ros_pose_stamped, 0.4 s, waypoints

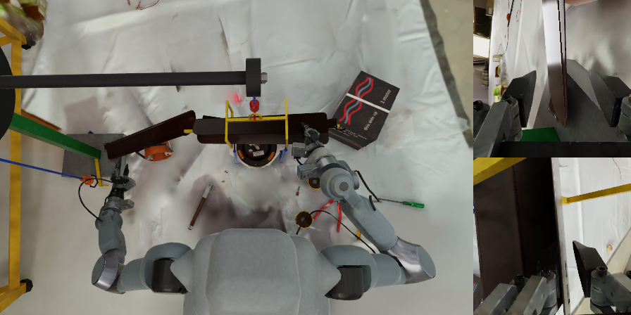R 461 -170 455, 78 23 -58, 59 4 81, 16. L 384 626 120, 93 3 -37, -35 -28 -90, 49. Camera 127 -7 1591, 19 7 -98, 1 -100 -6
right_pose: {position: {x: 0.4612, y: -0.1696, z: 0.4547}, orientation: {x: 0.576, y: 0.676, z: 0.385, w: 0.252}}
right_gripper: {position: 0.0161}
left_pose: {position: {x: 0.3842, y: 0.6263, z: 0.1197}, orientation: {x: -0.668, y: 0.490, z: -0.440, w: 0.348}}
left_gripper: {position: 0.0492}

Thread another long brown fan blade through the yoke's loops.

right_pose: {position: {x: 0.4337, y: -0.1685, z: 0.4743}, orientation: {x: 0.577, y: 0.676, z: 0.384, w: 0.251}}
right_gripper: {position: 0.0160}
left_pose: {position: {x: 0.3842, y: 0.6263, z: 0.1197}, orientation: {x: -0.668, y: 0.489, z: -0.440, w: 0.348}}
left_gripper: {position: 0.0500}
